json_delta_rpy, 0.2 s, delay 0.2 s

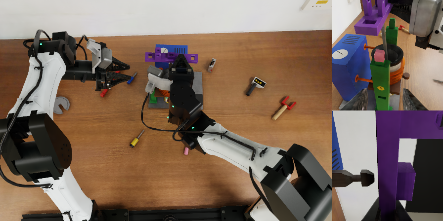R 437 -29 269, 100 -8 -1, 1 1 100, 10. L 421 135 231, 11 -95 -30, -99 -11 1, 37. Camera 70 30 787, 37 -2 -93, -3 -100 1

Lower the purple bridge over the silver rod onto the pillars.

{"right": {"position": {"x": -0.2, "y": -0.1, "z": -4.9}, "grip": 0.00}, "left": {"grip": 0.38}}
